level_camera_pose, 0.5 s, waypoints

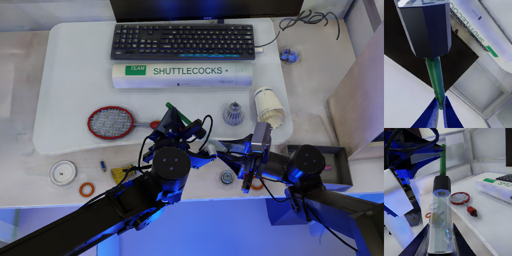R 60 718 292, -95 -3 31, 30 26 92, 26. L -45 633 341, 3 19 98, -68 73 -12, 9. Camera 909, 0 90 43, 100 1 0
R515680323405497531530526592026 L489658335503519598432573488009

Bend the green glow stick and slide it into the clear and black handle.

R515680323405497531530526592000 L491661334503520598434574486000
